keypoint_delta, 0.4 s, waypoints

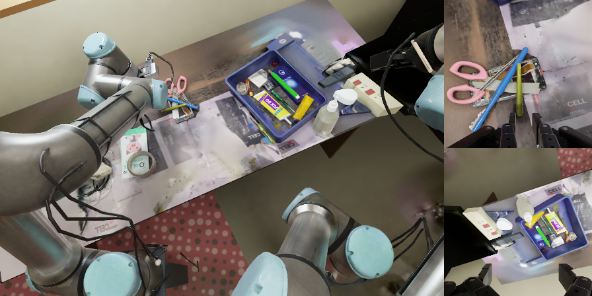R 368 524 424, -3 88 48, -100 2 -9, 87. L -251 872 552, 26 96 4, 16 0 -99, 26. Camera 957, -2 92 39, 100 2 0

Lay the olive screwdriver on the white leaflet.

L506507507503500495500500504
